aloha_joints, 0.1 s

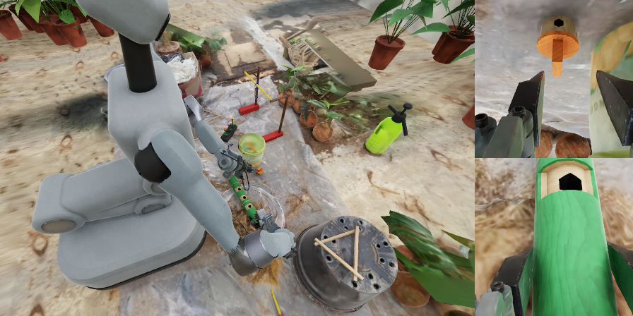R joints -28 46 -61 53 24 34 -42, 300 -189 28, -10 72 -68, 99 13 0, 52. L joints 41 -69 50 -86 102 15 75, 404 63 89, 61 19 -77, -35 93 -5, 38. Camera 61 -565 1149, 21 56 -80, 94 -35 0
[0.712, -1.205, 0.874, -1.506, 1.775, 0.264, 1.310, 0.37, -0.497, 0.809, -1.064, 0.917, 0.413, 0.598, -0.729, 0.51]

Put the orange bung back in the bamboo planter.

[0.687, -1.245, 0.907, -1.439, 1.810, 0.238, 1.314, 0.38, -0.497, 0.809, -1.064, 0.917, 0.413, 0.598, -0.729, 0.11]
